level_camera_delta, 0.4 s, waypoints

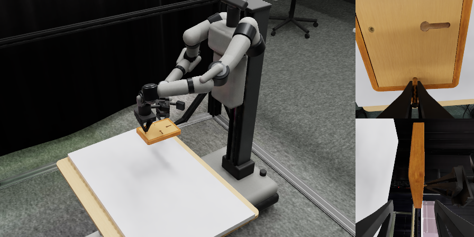R -75 1121 1657, -2 5 -100, 0 -100 -5, 50. L -142 1083 1499, 0 100 0, 46 1 -89, 6. Camera 1292, 0 56 83, 100 0 0

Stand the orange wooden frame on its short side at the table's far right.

R498498432492498502501 L500500500500500500494
